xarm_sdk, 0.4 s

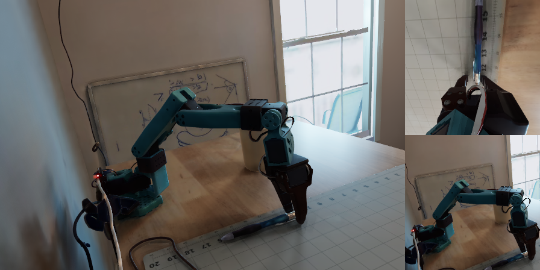R 185 -219 18, 7 -8 -99, 9 99 -7, 20. Camera -61 -523 274, 34 89 -29, 91 -39 -14
arm.set_servo_cartesian([185.3, -219.0, 18.2, -175.8, 4.1, 175.3])
arm.set_gripper_position(150)

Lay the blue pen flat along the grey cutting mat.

arm.set_servo_cartesian([183.5, -220.3, 16.0, -175.8, 4.1, 175.3])
arm.set_gripper_position(177)
